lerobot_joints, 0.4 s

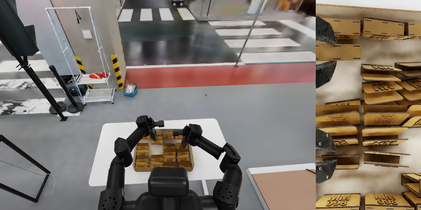R joints -64 -38 72 -86 7 47 74, 522 -192 81, 2 14 -99, 100 -6 1, 14. L joints -76 7 -79 -41 4 26 -71, 598 37 101, -1 -28 -96, -100 6 -1, 34. Camera -98 42 1249, 69 -3 -72, -5 -100 -1
{"right_j1.pos": -63.6, "right_j2.pos": -37.7, "right_j3.pos": 71.9, "right_j4.pos": -85.6, "right_j5.pos": 7.2, "right_j6.pos": 46.6, "right_j7.pos": 73.9, "right_grip.pos": 15, "left_j1.pos": -76.1, "left_j2.pos": 7.0, "left_j3.pos": -79.1, "left_j4.pos": -41.3, "left_j5.pos": 3.6, "left_j6.pos": 25.6, "left_j7.pos": -71.3, "left_grip.pos": 36}

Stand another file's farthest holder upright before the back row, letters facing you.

{"right_j1.pos": -63.6, "right_j2.pos": -37.4, "right_j3.pos": 72.1, "right_j4.pos": -85.4, "right_j5.pos": 7.2, "right_j6.pos": 46.7, "right_j7.pos": 73.9, "right_grip.pos": 0, "left_j1.pos": -75.7, "left_j2.pos": 5.9, "left_j3.pos": -79.2, "left_j4.pos": -39.0, "left_j5.pos": 3.5, "left_j6.pos": 24.4, "left_j7.pos": -70.8, "left_grip.pos": 52}
